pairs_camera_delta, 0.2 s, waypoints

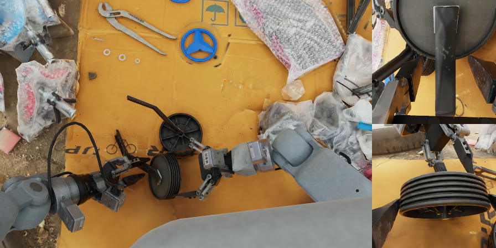R -39 120 1101, -94 21 26, -14 -95 27, 100. L -102 106 1123, 76 -20 62, -28 76 59, 51. Camera 1170, 0 -26 -97

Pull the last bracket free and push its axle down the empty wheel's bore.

R: position x=+0 y=+0 z=+0 grip=-13 | L: position x=+2 y=-2 z=+3 rotation rx=+0.1 ry=-0.1 rz=-0.1 grip=-1
